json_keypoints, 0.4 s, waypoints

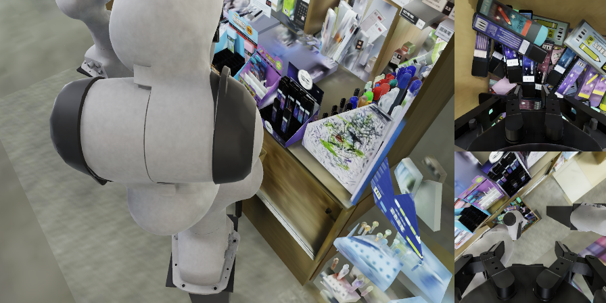R 184 -102 429, -1 -3 -100, -54 -84 3, 85. L 222 -15 -218, -5 0 -100, -32 95 1, 35. Camera -125 -739 925, 27 52 -81, 88 -47 0
{"right": {"points": [185.1, -99.0, 549.1, 212.4, -58.3, 427.6, 155.7, -146.4, 430.6]}, "left": {"points": [228.4, -15.1, -98.4, 213.8, 10.6, -217.9, 231.2, -41.5, -218.6]}}

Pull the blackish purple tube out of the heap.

{"left": {"points": [230.5, -20.1, -111.1, 216.2, 4.7, -230.8, 233.9, -47.5, -231.0]}}
